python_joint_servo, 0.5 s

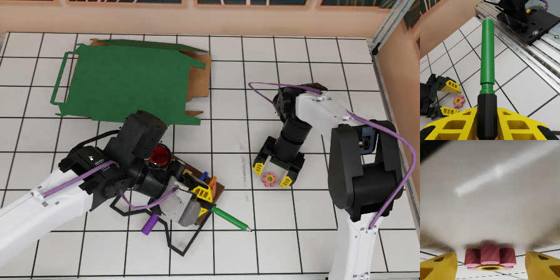R joints 11 127 89 -74 -17 36, 309 -207 15, -41 23 -88, -50 -87 0, 52. L joints -41 88 64 -30 52 75, 190 -30 204, -23 -84 -50, -78 47 -41, 14. Camera 1 -4 859, 44 -5 -90, -3 -100 5
right.servo_j([0.197, 2.224, 1.559, -1.297, -0.302, 0.620])
right.gripper.move(0.052)
left.servo_j([-0.711, 1.530, 1.121, -0.524, 0.904, 1.310])
left.gripper.move(0.014)

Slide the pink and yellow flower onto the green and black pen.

right.servo_j([0.197, 2.214, 1.560, -1.308, -0.304, 0.620])
right.gripper.move(0.023)
left.gripper.move(0.000)
